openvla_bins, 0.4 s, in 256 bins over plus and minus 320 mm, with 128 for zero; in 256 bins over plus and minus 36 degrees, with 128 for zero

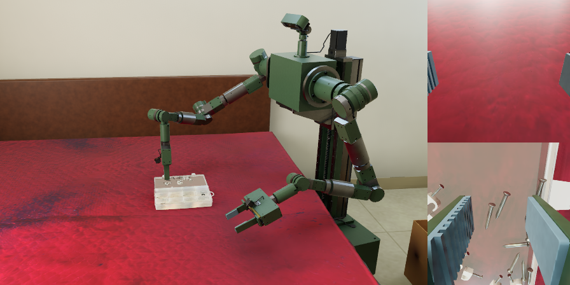R -221 155 2041, 1 96 27, -15 -26 95, 36. L 72 279 1518, -87 46 -16, -33 -33 88, 86. Camera 874, 0 -94 -34

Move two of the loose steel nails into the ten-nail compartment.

130 127 127 128 128 128 107 128 128 128 128 128 128 255
